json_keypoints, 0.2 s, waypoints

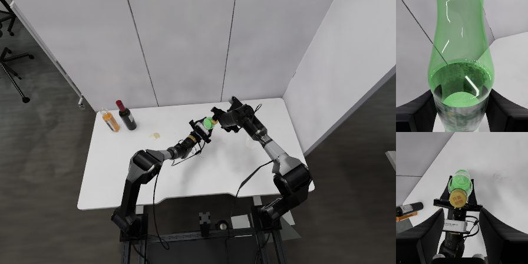R 369 -111 284, 45 29 -85, -51 -69 -51, 48. L 450 -71 151, 75 -64 -14, -61 -61 -49, 55. Camera -136 -6 1068, 51 -1 -86, -6 -100 -3
{"right": {"points": [315.2, -145.3, 385.9, 386.4, -87.4, 301.5, 351.7, -134.5, 267.1]}, "left": {"points": [359.7, 6.3, 167.0, 427.2, -93.9, 132.2, 473.2, -47.8, 169.2]}}

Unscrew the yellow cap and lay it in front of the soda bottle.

{"right": {"points": [324.6, -139.1, 387.8, 395.1, -83.3, 301.3, 358.2, -129.9, 268.0]}, "left": {"points": [359.8, 6.2, 167.2, 439.5, -81.7, 142.2, 461.1, -60.1, 159.6]}}
